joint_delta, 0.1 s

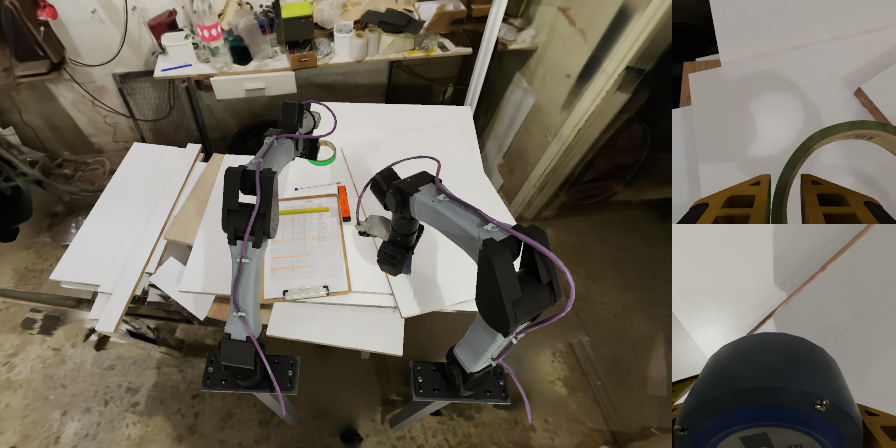R joints 29 96 73 -69 1 -34, 255 -95 99, -1 -4 -100, 89 -45 1, 68. L joints -6 137 115 -23 8 7, 623 143 89, 68 -21 -71, -29 -96 1, 11. Camera -162 37 849, 56 2 -83, 4 -100 0

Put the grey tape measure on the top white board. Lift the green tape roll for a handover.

R435457442528502412459 L497427424511561555489
